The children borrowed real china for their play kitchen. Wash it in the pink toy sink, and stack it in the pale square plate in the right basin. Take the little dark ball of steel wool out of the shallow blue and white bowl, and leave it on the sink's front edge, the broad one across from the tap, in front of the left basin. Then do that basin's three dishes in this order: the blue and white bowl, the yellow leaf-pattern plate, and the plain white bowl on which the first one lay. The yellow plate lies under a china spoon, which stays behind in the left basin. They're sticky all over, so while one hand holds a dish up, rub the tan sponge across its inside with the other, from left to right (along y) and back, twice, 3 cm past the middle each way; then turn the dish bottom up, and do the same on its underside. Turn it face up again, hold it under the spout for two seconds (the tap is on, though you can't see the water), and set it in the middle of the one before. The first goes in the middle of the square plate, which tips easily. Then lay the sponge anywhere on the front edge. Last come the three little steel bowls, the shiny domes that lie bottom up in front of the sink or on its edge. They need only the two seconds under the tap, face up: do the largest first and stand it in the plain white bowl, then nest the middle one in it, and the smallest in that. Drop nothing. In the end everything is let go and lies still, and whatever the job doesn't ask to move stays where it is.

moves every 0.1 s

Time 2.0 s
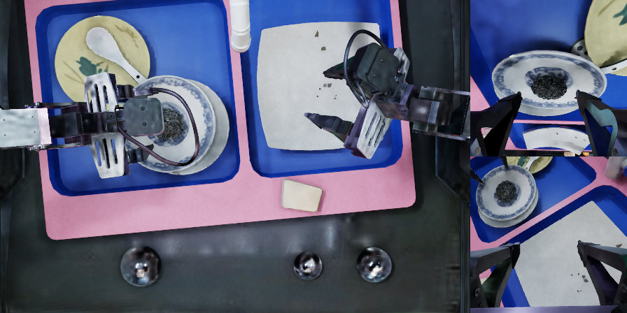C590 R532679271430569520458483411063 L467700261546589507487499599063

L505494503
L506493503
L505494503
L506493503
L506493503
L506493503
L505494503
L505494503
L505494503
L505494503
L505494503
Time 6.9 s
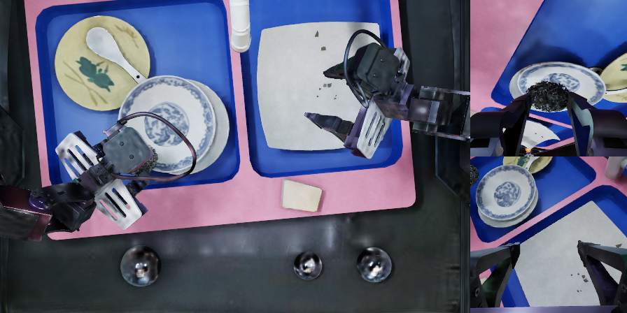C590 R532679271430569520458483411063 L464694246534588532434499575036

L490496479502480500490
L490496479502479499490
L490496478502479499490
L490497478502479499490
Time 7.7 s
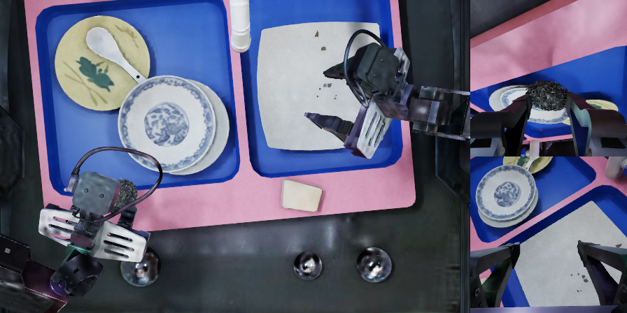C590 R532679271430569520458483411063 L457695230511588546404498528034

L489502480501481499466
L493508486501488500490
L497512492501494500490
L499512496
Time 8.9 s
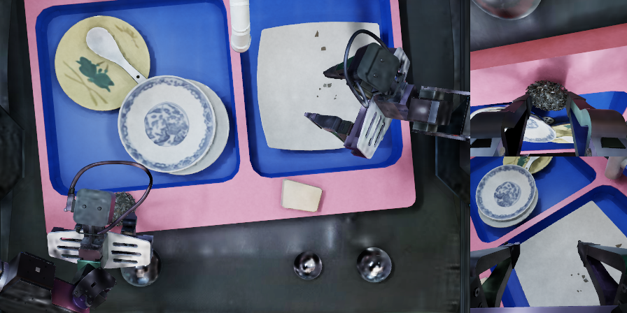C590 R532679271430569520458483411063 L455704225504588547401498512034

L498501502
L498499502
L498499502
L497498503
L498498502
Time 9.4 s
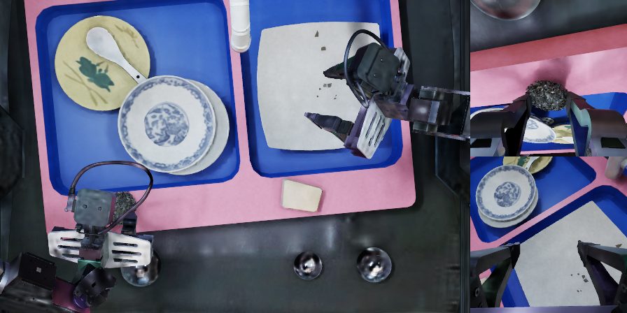C590 R532679271430569520458483411063 L455705225504588547401498512034

L498499502
L498499502
L498499501
L499498501
L498498501
L499498501
L499498501
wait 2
L499499500500501500529
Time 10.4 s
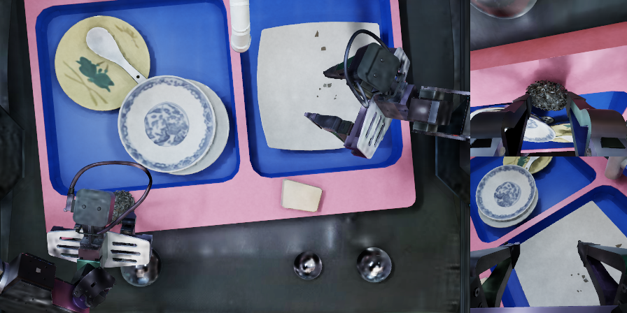C590 R532679271430569520458483411063 L454705226504588548401497512036

L500498500500501500529
L500498500500501500524
L500498500500500499506
L500491500
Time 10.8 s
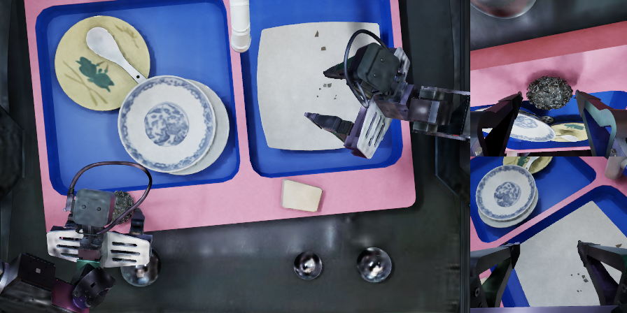C590 R532679271430569520458483411063 L454705226504587549401497512062

L500484500
L501472501499499499500
L502463502
L503469513495493498500
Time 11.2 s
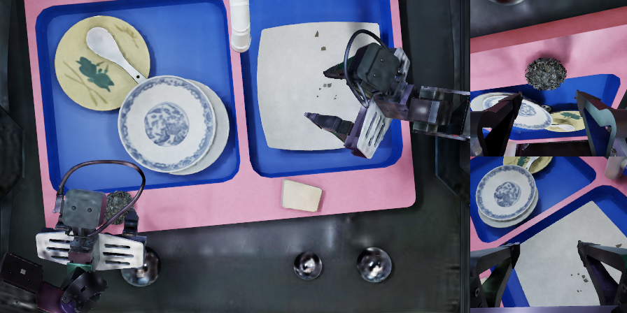C590 R532679271430569520458483411063 L453696227503587549401497511062

L503479524492488497500
L504489535490483496500
L501498541490482497500
L499501530493487498500
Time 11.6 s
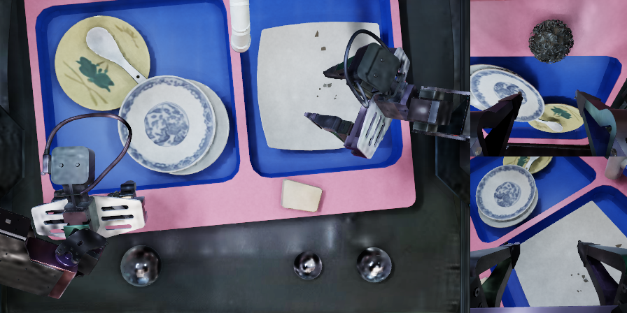C590 R532679271430569520458483411063 L454693236499591541400501495062

L500501530493487497494
L499503533492486497494
L500502528493488498500
L500502531493487498500
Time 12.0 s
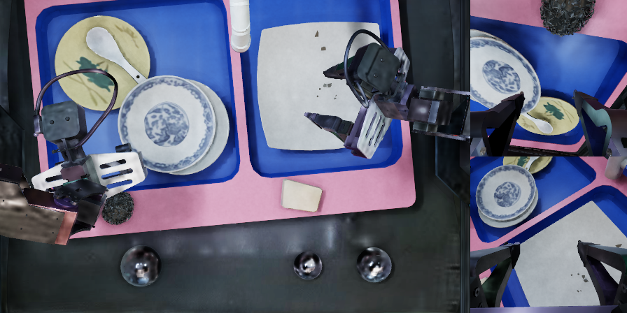C590 R532679271430569520458483411063 L453693248496595532403504477057

L500503533492486498500
L500502528493487498500
L499503531493486498494
L500503532491486497495
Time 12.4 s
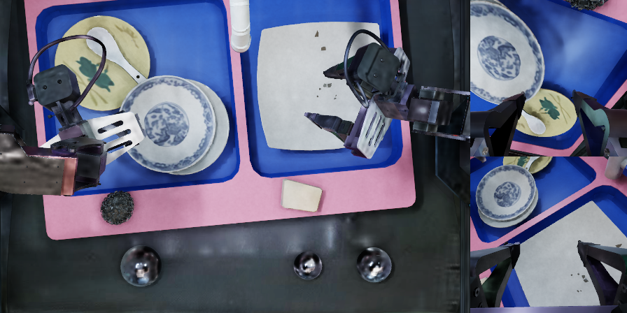C590 R532679271430569520458483411063 L453694258494597523407503463053

L500502528493488497500
L500502530493486497500
L501502532492486497500
L500502528493488497500
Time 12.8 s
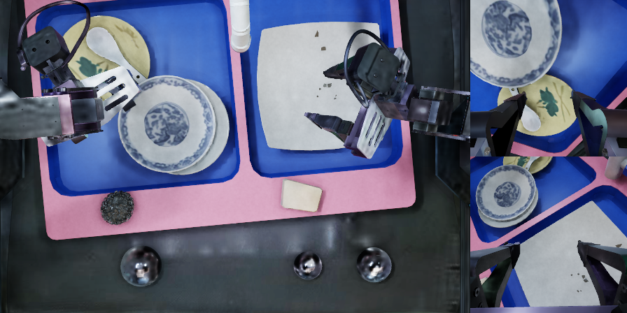C590 R532679271430569520458483411063 L452695269494599514415502447052

L503501531493486497495
L505502533492485496495
L505501529494487497500
L504504528495490497500
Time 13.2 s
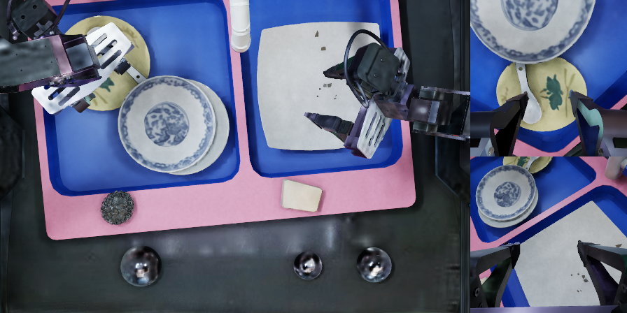C590 R532679271430569520458483411063 L452696278495600505424499435047

L505507524495493497500
L505507527496492497500
L504506524497493497500
L505506518499496498500
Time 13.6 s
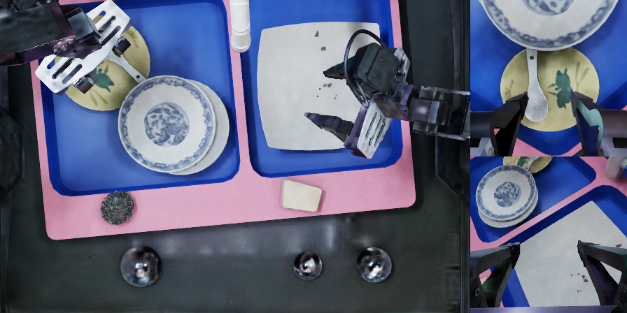C590 R532679271430569520458483411063 L452699285496600500429497430047

L505507514
L505507511
L505505511
L504504511
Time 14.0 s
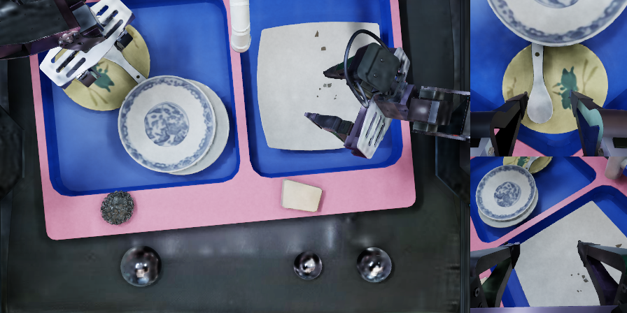C590 R532679271430569520458483411063 L452702288496600500430497429047

L504505511
L503505510
L503504510
L503502507
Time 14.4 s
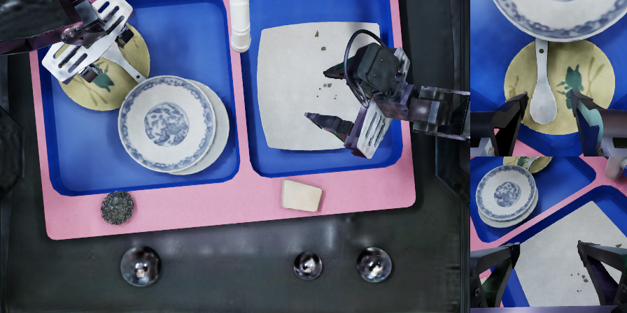C590 R532679271430569520458483411063 L452703289496600500430497429047

L503500506
L503499505
L503499505
L503499505
L503499505
L504499505
L503499505
L503499505
L503499505
L503499505
L503499505
L504499505
L503499505
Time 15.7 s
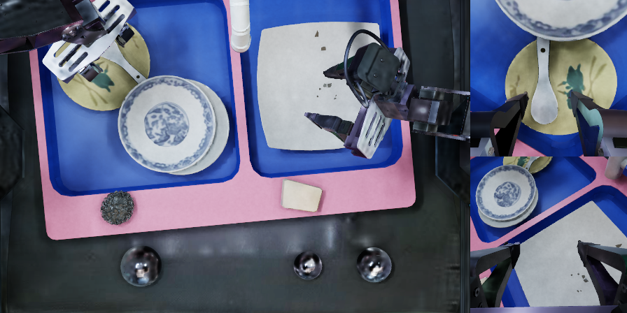C590 R532679271430569520458483411063 L452704290496600500430497429047

L503499504
L503499503
L503499503
L502499503
L502499503
L502499503
L502499503
L503499503
L502499503
L502499503
L503507504
L503514505
L503520504
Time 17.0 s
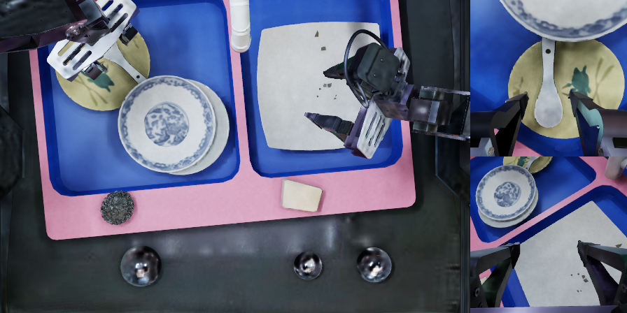C590 R532679271430569520458483411063 L453705291497600501430498429047

L501523502
L499520500
L498516500
L498510501
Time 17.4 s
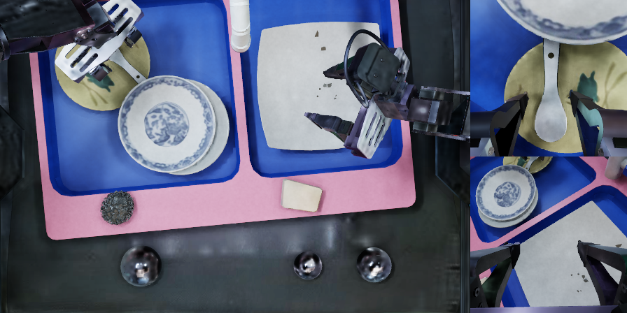C590 R532679271430569520458483411063 L454712291497600501430499429047

L498505501
L498503500499500500460
L497503500499499500460
L498502501499499500467
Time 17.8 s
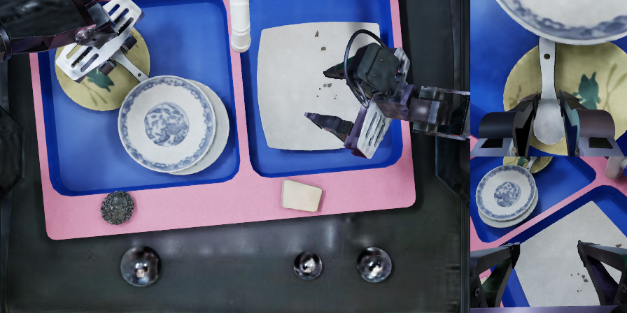C590 R532679271430569520458483411063 L454712291498600501430499429021

L498502500499500500479
L498502500499499500479
L497503500499499500479
L497494503
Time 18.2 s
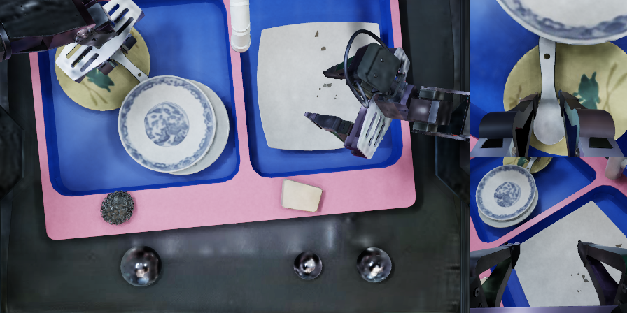C590 R532679271430569520458483411063 L454712291498600500430499429021

L495486506
L500472513
L508460518
L524468515
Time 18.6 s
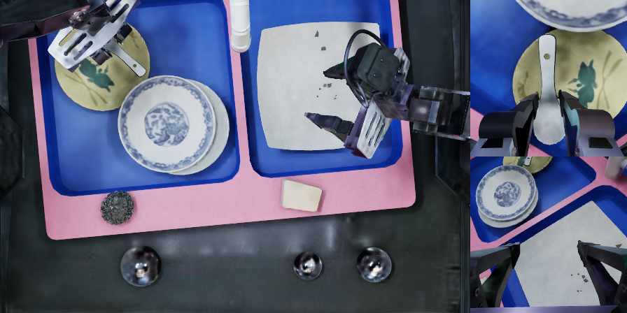C590 R532679271430569520458483411063 L453706294496600499430496429021

L535481511
L538492506
L541499502
L544500501
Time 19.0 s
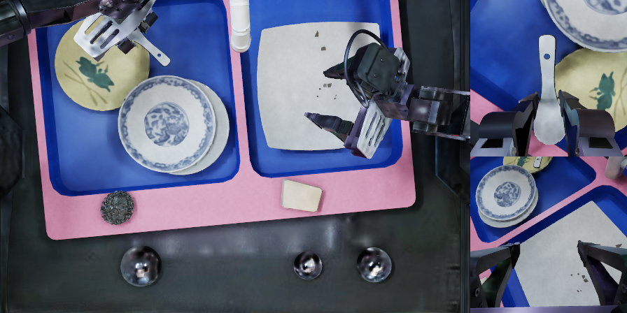C590 R532679271430569520458483411063 L466702298497600499430497428021

L541501501
L537506500
L532510501
L524508499
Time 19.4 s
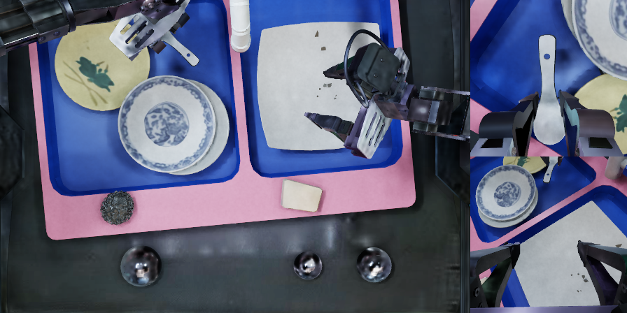C590 R532679271430569520458483411063 L476706298496600499430497428021

L515510500
L510511500
L508511500
L506509499
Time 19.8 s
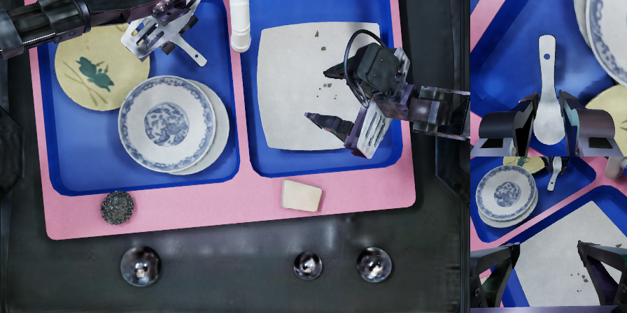C590 R532679271430569520458483411063 L479711299497600500430497428021

L504508498
L504507497
L502508497
L501508496
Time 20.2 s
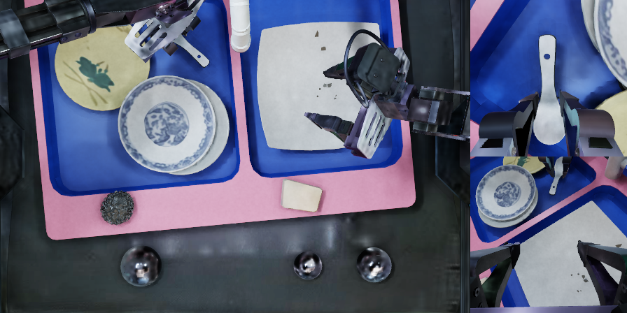C590 R532679271430569520458483411063 L479713299497600500430498428021

L502507497
L502505496
L501502497
L501502497
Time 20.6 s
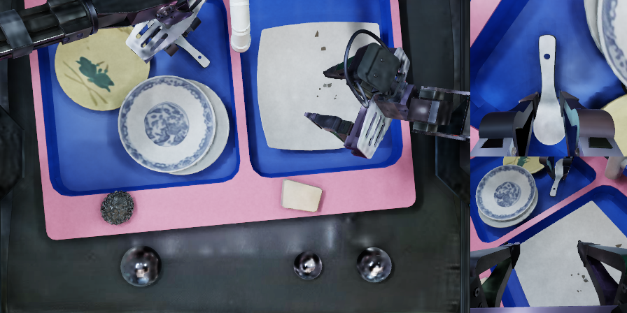C590 R532679271430569520458483411063 L480715299498600500430498428021

L501501496
L500502497
L501501496
L500502497
L501501497
L500502496
L500502497
L501501497
L501501496
L501501497
L500501497
L500502497
R502502498499498494500 L500501496500500500516
R503503495497496488500 L501500497500500500516
R503502494496496483500 L501500497500500500513
R503502493495495481500 L501499497
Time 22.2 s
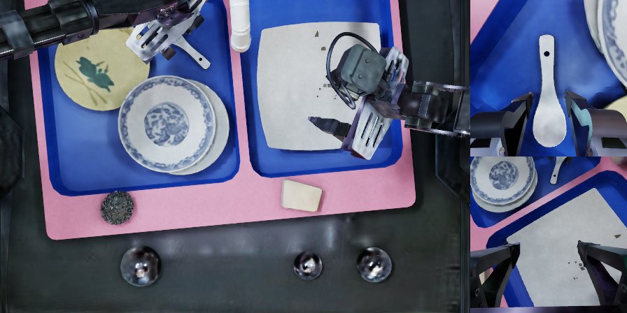C590 R534681270442580515460488409063 L480715299497600500430498428035

R503501492495494480500 L501491497
R504501492495494480500 L501484497
R503500493495495480500 L501470497
R503500493496495481500 L505455500
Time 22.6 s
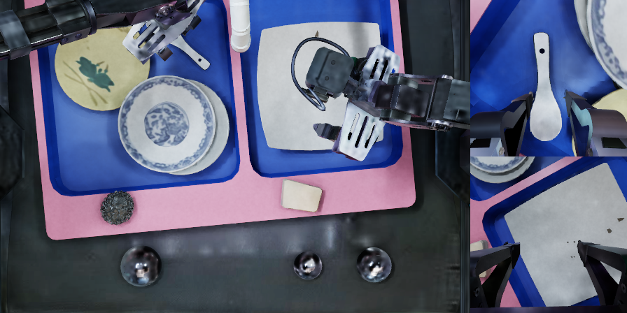C590 R536683267464593507463493407063 L478712298495600499430495428035

R502500495497496487500 L506459500501500496500
R502499494497495487500 L502463494503503494500
R502499492497494484500 L497463489504506492500
R502499490496493481500 L488469480506510488500
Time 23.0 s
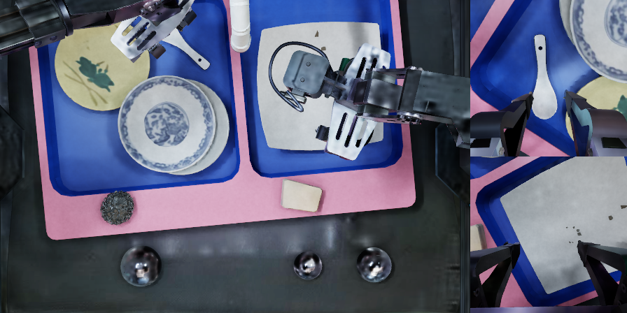C590 R537685266483598502467496406063 L477701296500600502428501431035

R503499489496493480500 L482479473507513486500
R504500489495493479500 L479485468508514484500
R504500489495493480500 L477489467508515484500
R502498491497494487500 L485492478505510488500
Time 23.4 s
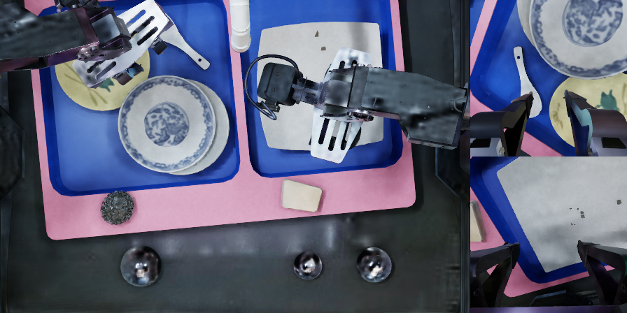C590 R539686264506600497472499404063 L470697287516598509420518443035

R501498491497494488500 L484494478505510488500
R502498491497494485500 L480495473506512487500
R502498492497495489500 L486495478505510489500
R503498491497495488500 L486496477505511489500
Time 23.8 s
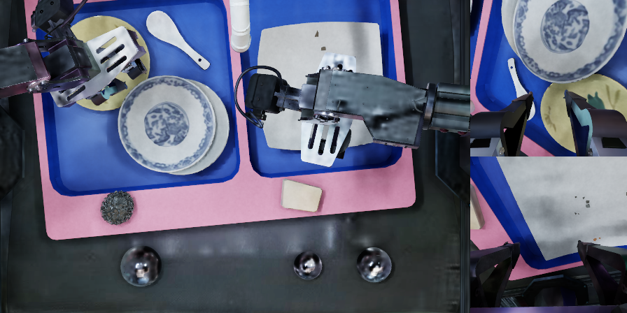C590 R541688261525597494477499403063 L463695279531594512417533455035

R503497491497494485500 L480497473506512487500
R502497491497494488500 L486496479505509490500
R503497492497494487500 L485496477506510489500
R503497492497494485500 L481498474507513488500
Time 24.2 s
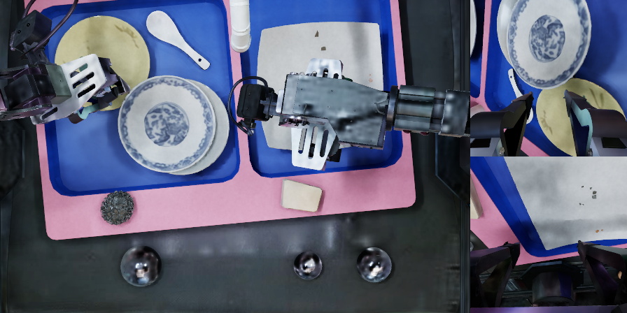C590 R542689260539592492481499402063 L458694272543589514418545466035

R502497493497495488500 L486498479505511490500
R499500485498496494500 L486500480504509492500
R496502480499497498500 L486500480504509492500
R496503477499497498500 L486500479505510491500
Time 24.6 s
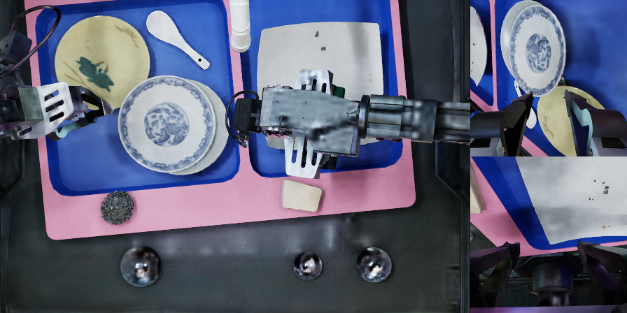C590 R542691256551586492485499401063 L451692264557581514421558480035

R497501483 L491501486504507494500
R498498491 L497507489502504497500
R498495495 L501510491
R498495496 L501512491501502500500
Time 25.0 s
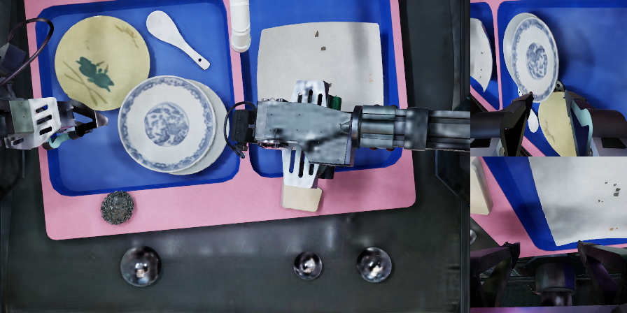C590 R542692253552585492486499401063 L450693260561578514424563484035

R499495496 L501511493
R499495496 L501511493
R499495497 L502511494501502501500
R499494496 L502511493
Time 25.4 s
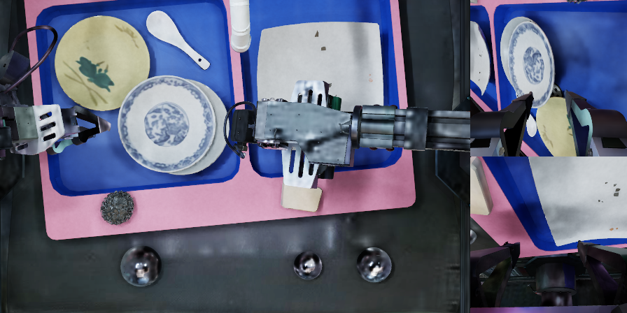C590 R542692253552585492486499401063 L450696258562577514424563485035

R499494496 L501510494500503500500
R499495497 L500508495
R499495496 L500505498
R499495497 L500504499
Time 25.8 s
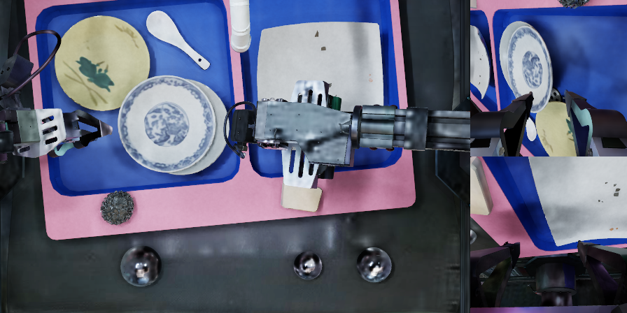C590 R542692253552585492486499401063 L451697257563577513424564487035

R499495496 L500504499
R499494497 L501503499
R499495496 L500504499
R499495496 L500504500
R499494497 L500504499
R499495497 L500504499
R500495496 L500503499
R499495496 L500504499
R499494496 L501503499
R499494497 L500504499
R497496491 L501506502500503501500
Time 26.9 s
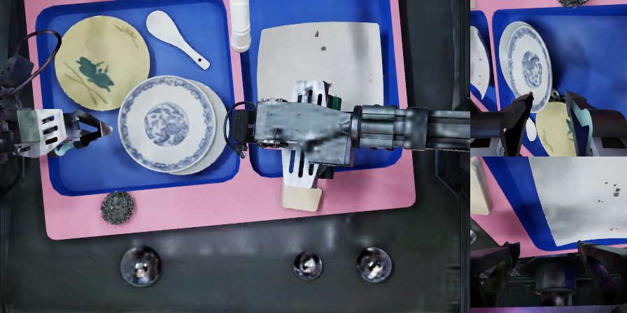C590 R542692253552585492486499401063 L451697257563577512424564488035

R494498487 L503507504500506501500
R488501476500500501500 L504510509499507501500
R484503467 L505510510498507501500
R482505463500500501500 L507509511497506500500
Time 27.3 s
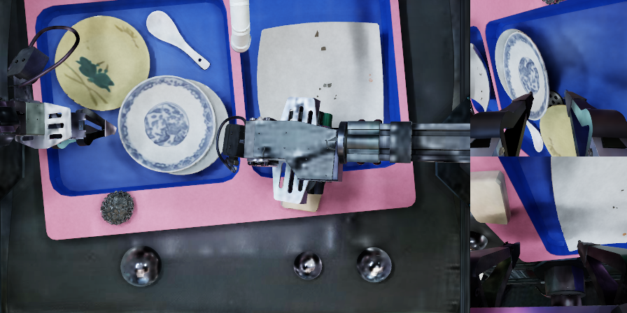C590 R538695246552585491485499401063 L451700258563578505422563502035

R482505463 L508507511496506500500
R483505464 L511506511496505499500
R484506465500500502500 L512506510497504499500
R487508472 L515510506498501499494
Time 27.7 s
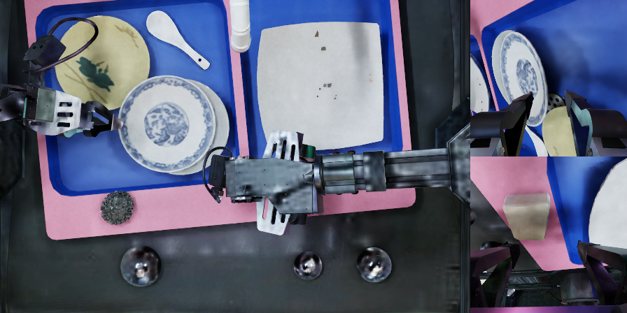C590 R533699235552585491484500401063 L454703261563578497423563508035

R491510480 L516513504498499499494
R495512488 L515512502
R497514492 L514511502
R499512494 L510506501
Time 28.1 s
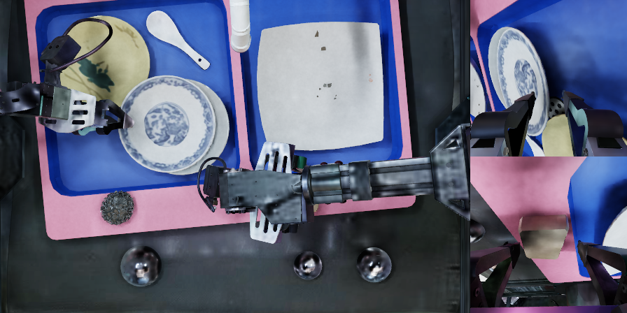C590 R531704232551586491484499401063 L457707261564577496423564507030

R501511495 L507503501
R503505495 L505500501
R503500495 L504500501
R504498495500500500460 L503500501501500500470
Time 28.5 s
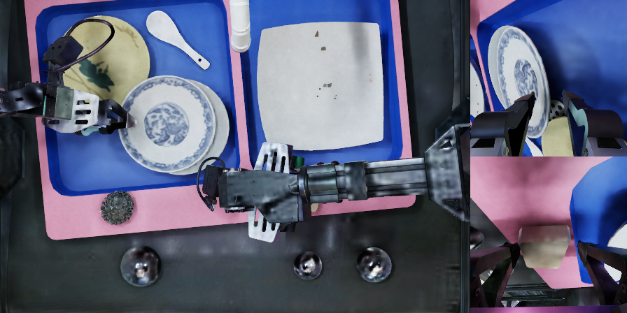C590 R530707232550586491484499401056 L458708261564577496423564506024

R504499495500500499460 L503500501501501500470
R504499495499499500460 L503500501501501500483
R503499493499499500463 L501502501501500501493
R504499492499499499463 L500502501501500501494
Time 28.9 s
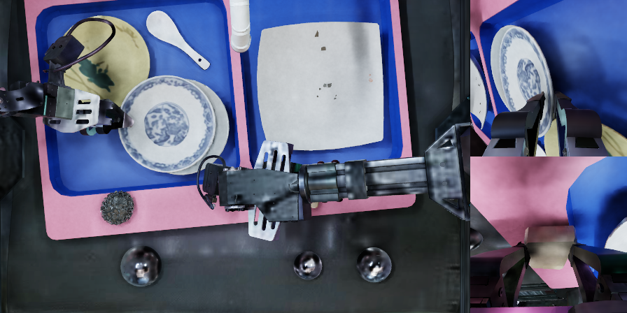C590 R531707232550586491483500401037 L459707261565576497424565506007

R503499493499499500463 L500503500500500501494
R503487493 L500496501
R503476494 L500490501500500500494
R507463495499498505490 L504474499500503497494
